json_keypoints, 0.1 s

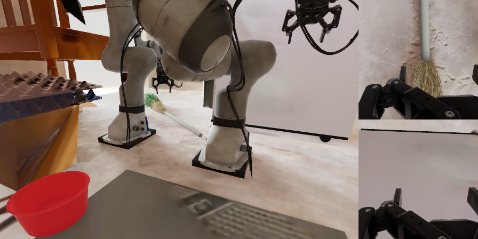R 140 -430 403, 47 1 -88, -2 100 0, 87. L 391 289 146, -7 -10 -99, -76 65 -1, 88. Camera -666 -350 333, 86 43 -29, 44 -90 0
{"right": {"points": [84.1, -431.5, 509.4, 141.5, -483.6, 403.2, 138.9, -376.4, 403.4]}, "left": {"points": [399.8, 300.8, 264.7, 350.5, 323.9, 145.0, 432.3, 254.0, 146.2]}}

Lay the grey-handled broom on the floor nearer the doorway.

{"left": {"points": [403.6, 302.0, 256.5, 351.7, 322.7, 137.5, 435.4, 255.0, 137.9]}}
